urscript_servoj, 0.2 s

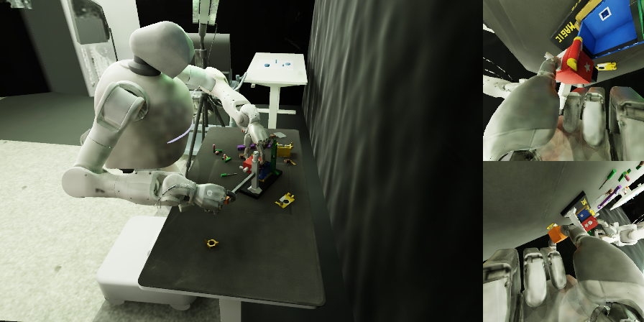R joints -22 -25 107 121 -127 19 -3, 354 -259 113, 34 55 -76, -86 52 -1, 18, tips -49 -82 193, -47 -107 193, -28 -80 96, -7 -84 89, 10 -90 78. L joints 71 -38 5 90 -105 7 2, 451 0 129, -6 -36 -93, 86 -49 13, 59, tips -50 60 198, -49 132 198, -25 77 97, -6 79 93, 13 85 83. Camera 473 -1095 816, -6 84 -53, 100 7 0
servoj([-0.3822, -0.4295, 1.8687, 2.1081, -2.2199, 0.3230, -0.0450]) # right
rq_move(208) # right
set_thumb([-0.049, -0.082, 0.193]) # right
set_index([-0.047, -0.107, 0.193]) # right
set_middle([-0.028, -0.080, 0.096]) # right
set_ring([-0.007, -0.084, 0.089]) # right
set_little([0.010, -0.090, 0.078]) # right
servoj([1.2476, -0.6652, 0.0879, 1.5679, -1.8323, 0.1297, 0.0380]) # left
rq_move(102) # left
set_thumb([-0.050, 0.060, 0.198]) # left
set_index([-0.049, 0.132, 0.198]) # left
set_middle([-0.025, 0.077, 0.097]) # left
set_ring([-0.006, 0.079, 0.093]) # left
set_little([0.013, 0.085, 0.083]) # left

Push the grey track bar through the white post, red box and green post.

servoj([-0.3813, -0.4295, 1.8679, 2.1076, -2.2199, 0.3230, -0.0450]) # right
rq_move(255) # right
rq_move(212) # left
